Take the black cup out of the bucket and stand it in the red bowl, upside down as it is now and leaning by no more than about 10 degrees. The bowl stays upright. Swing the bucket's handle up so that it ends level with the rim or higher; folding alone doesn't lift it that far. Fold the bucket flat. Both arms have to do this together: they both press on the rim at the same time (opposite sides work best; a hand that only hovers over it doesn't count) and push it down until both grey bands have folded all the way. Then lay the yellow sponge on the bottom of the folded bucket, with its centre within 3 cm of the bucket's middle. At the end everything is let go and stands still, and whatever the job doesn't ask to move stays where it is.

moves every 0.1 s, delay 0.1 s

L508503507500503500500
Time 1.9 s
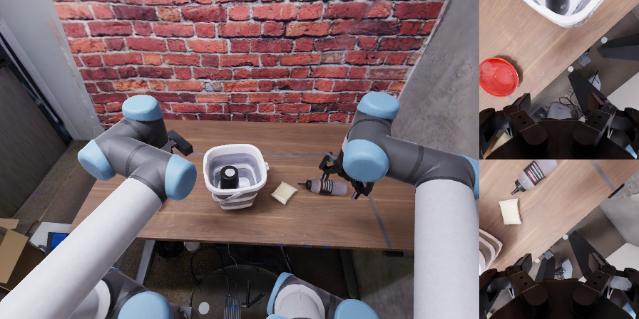C547 R574644361501600499572498430085 L448647364500600499570499429085

L516506515500506500500
L532513531500513500500
L543518542500518500500
L553522550500522500500
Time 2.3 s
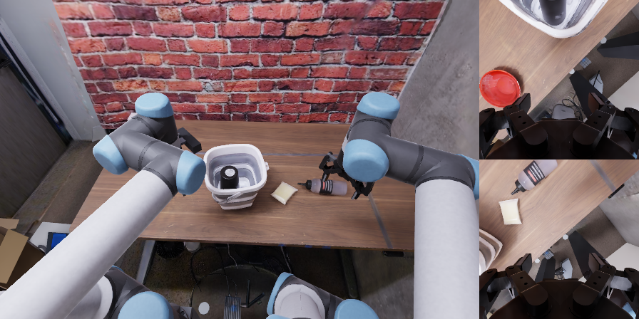C547 R574644361501600499572498430085 L455649372500600499563499422085

L555522551500523500500
L556522552500523500500
L556522553501523500500
L551521548501520500500
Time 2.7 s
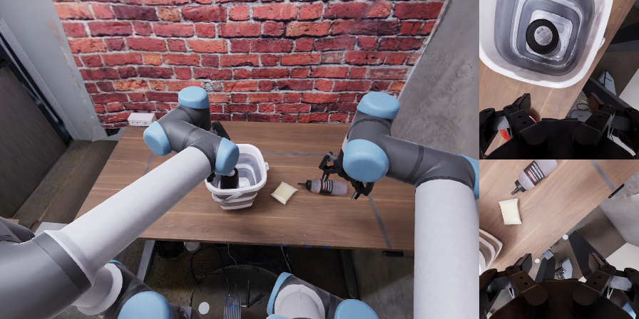C547 R574644361501600499572498430085 L476658394500600500535500406085

L546519543500519500500
L532514530500513500500
L522510521500510500500
L509505508500504500500
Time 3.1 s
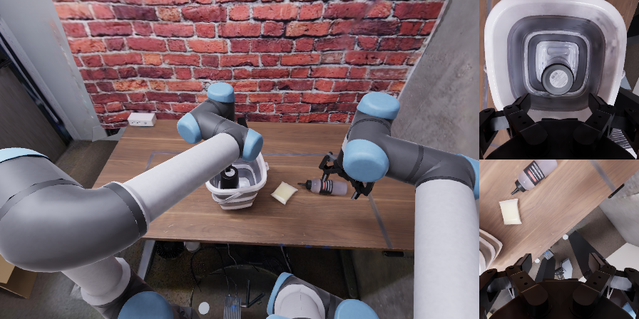C547 R574644361501600499572498430085 L488663406500600500518500402085

L504503503
hold
hold
L501510499
L502519499
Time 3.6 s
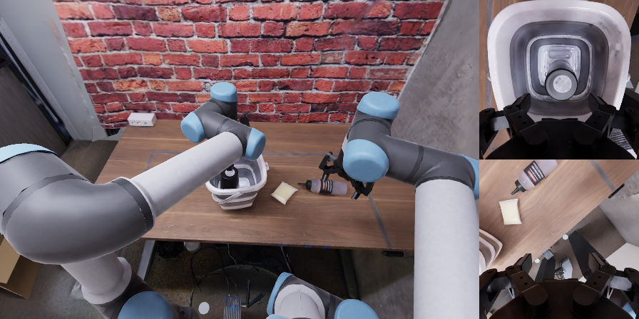C547 R574644361501600499572498430085 L490664408500600500515500401085

L502533498
L502541497
L501544497
L501541498
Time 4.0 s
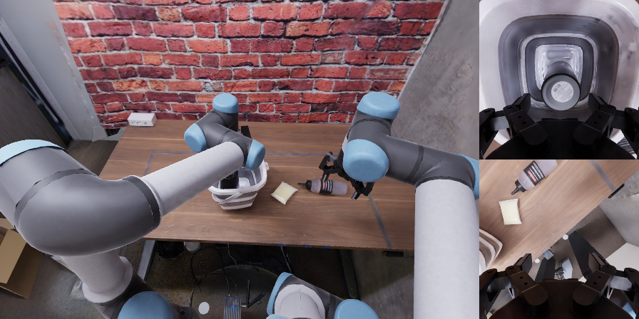C547 R574644361501600499572498430085 L491677408500600500515500401085

L500532499
L499525499
L499513498
L499507498
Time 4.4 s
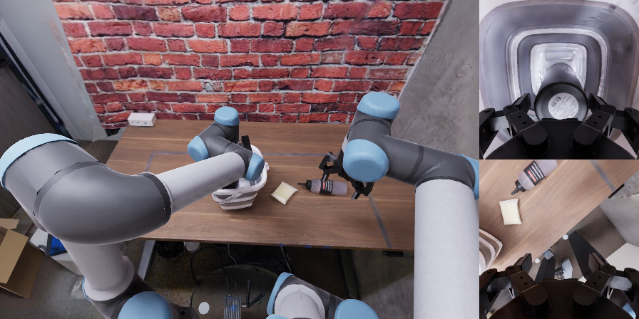C547 R574644361501600499572498430085 L491685408500600500515500401085

L499501498499500500460
L499500499499500500460
L499500499500500500460
L499500499500500500460
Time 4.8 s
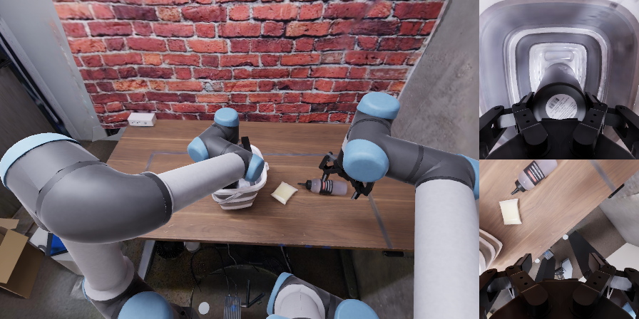C547 R574644361501600499572498430085 L491686408500600500515500401070

L499500499500500500460
L499500499499500500460
hold
hold
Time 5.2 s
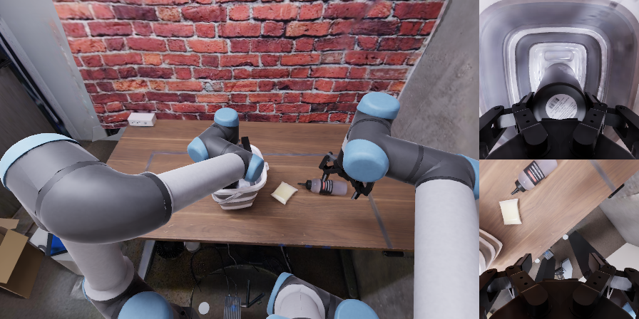C547 R574644361501600499572498430085 L491686408500600500515500401070

hold
hold
L500489500
L500478500
L500454500
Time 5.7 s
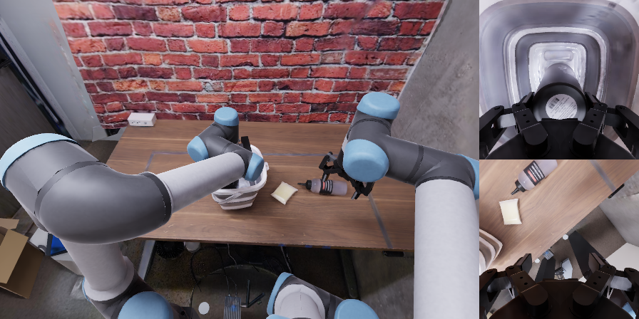C547 R574644361501600499572498430085 L491684408500600499515499401070

L500439500
L500424500
L500422500
L500420500
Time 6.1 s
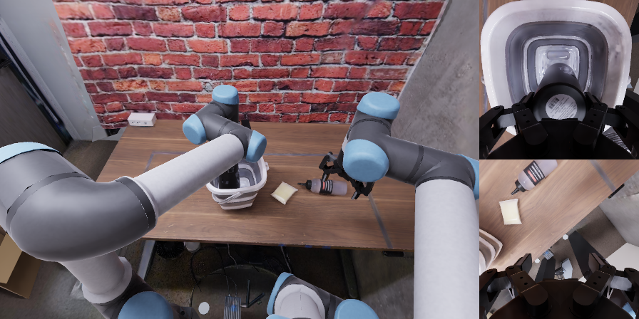C547 R574644361501600499572498430085 L491662407500600499515499401070

L500420500
L485426500
L471431500
L446456500
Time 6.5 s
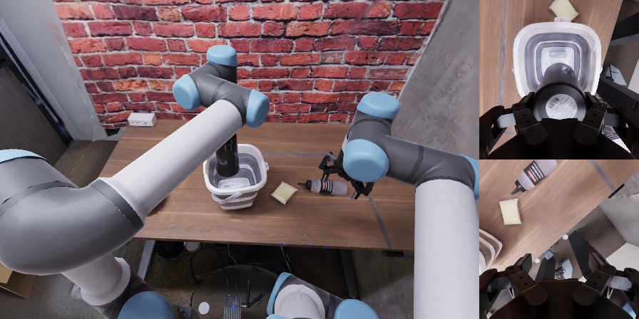C547 R574644361501600499572498430085 L488635407500600499515499401070

L433476499
L422498499
L423505498
L424516499501506500490
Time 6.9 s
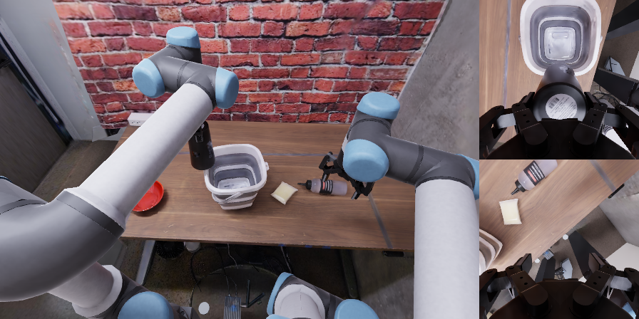C547 R574644361501600499572498430085 L464627406500600499515499401070

L426522498501512500490
L428530499500518500490
L430534499500518500490
L432538499500519500490
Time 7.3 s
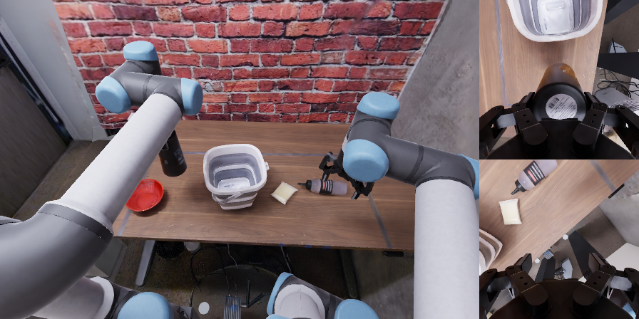C547 R574644361501600499572498430085 L437635405500600500500500400070

L433540499500519500490
L435543499500519500490
L436546499500519500490
L449549499500512500490
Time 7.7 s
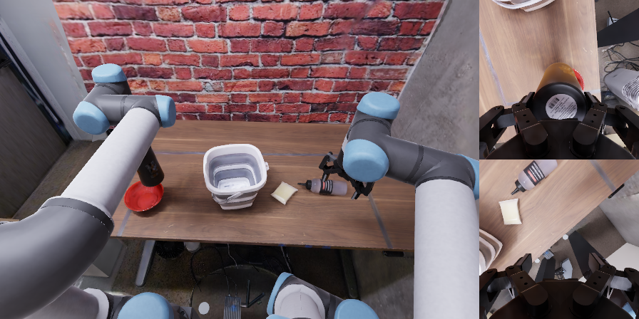C547 R574644361501600499572498430085 L410652403500600500473500404070

L460550499500506500490
L478540500
L485529500
L495514500
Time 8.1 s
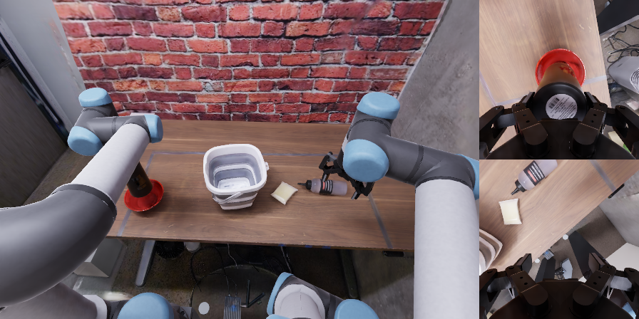C547 R574644361501600499572498430085 L400665403500600500468500405070

L497507499
L500502500
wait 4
L502509499
L503516498
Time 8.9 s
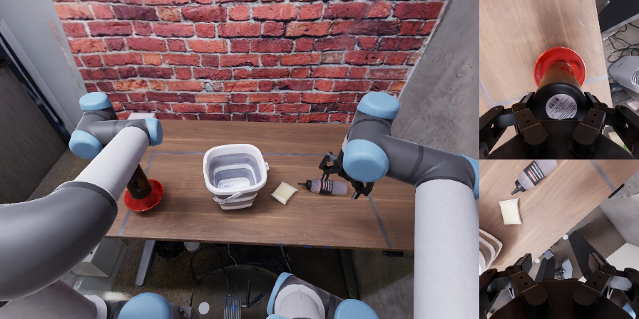C547 R574644361501600499572498430085 L399668403500600500468500405070

L503528497
L503532498
L502529499
L502521500
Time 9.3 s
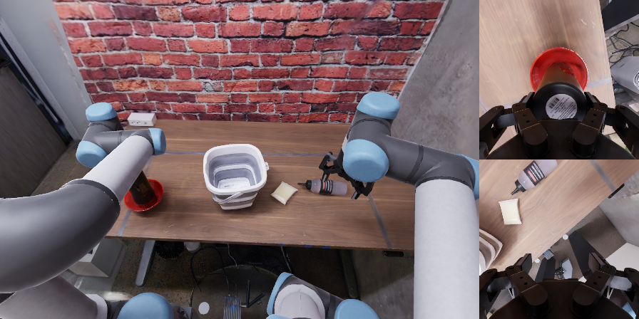C547 R574644361501600499572498430085 L400677402500600500468500405070

L501513500
L501510500
L500507500
L500507500
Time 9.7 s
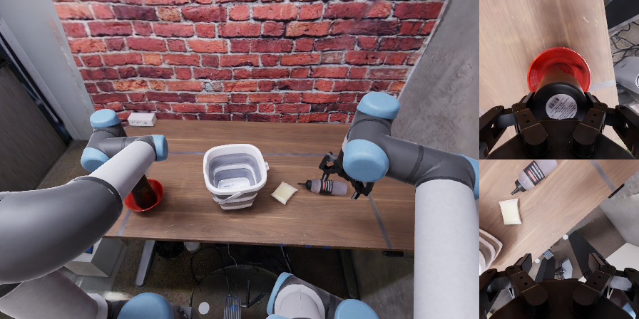C547 R574644361501600499572498430085 L400682402500600500468500405070

L501504500
L501502500
L501500500500500500515
L500500500500500500515
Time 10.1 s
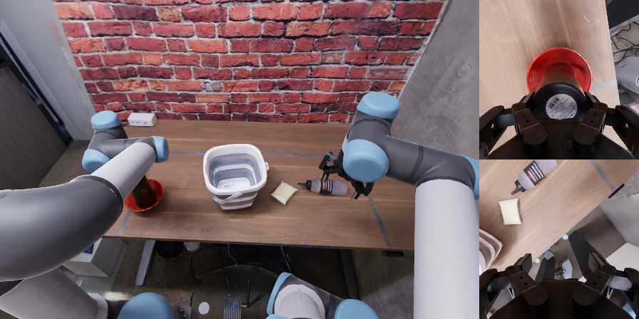C547 R574644361501600499572498430085 L400684402500600500468500405070

L500500500500500500515
L500500500500500500510
hold
hold
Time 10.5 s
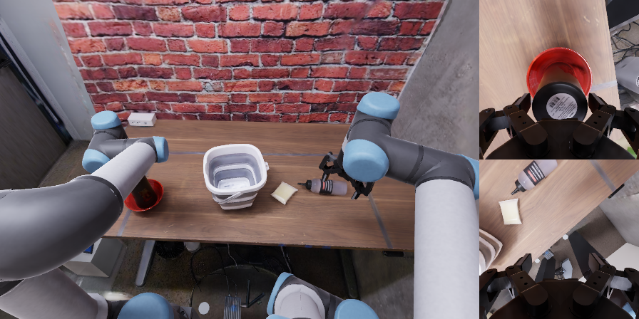C547 R574644361501600499572498430085 L400684402500600500468500405085

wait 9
L500489500
L500478500
L509461505498501497500
L518452510496502494500
L541463524492505485489
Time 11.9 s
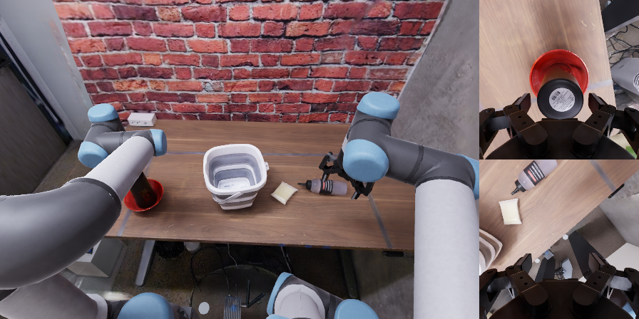C547 R574644361501600499572498430085 L402675403502600498468499405085

L557481533488508478489
L569501540486510474476
L568508539485509474485
L566520537486509476467
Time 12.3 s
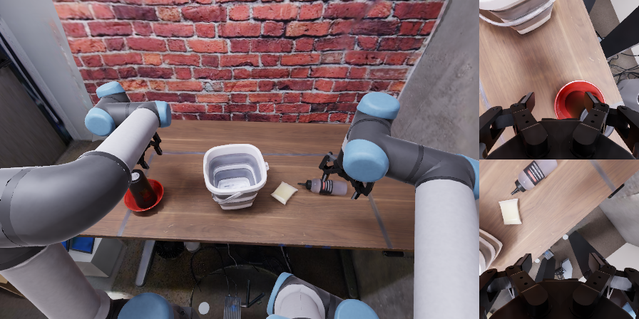C547 R574644361501600499572498430085 L421669415528595483458496409067

L564527537486508476479
L563532535487509477462
L562533536487508476477
L555531532488508479466
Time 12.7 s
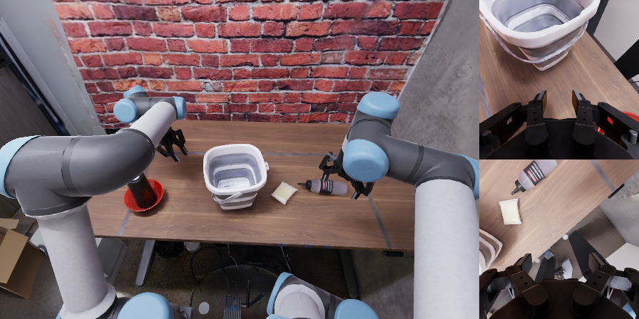C547 R574644361501600499572498430085 L447680431555575462446497416023

L550528529489507481482
L535519520492505487481
L525513514495503490494
L510506506498501496495
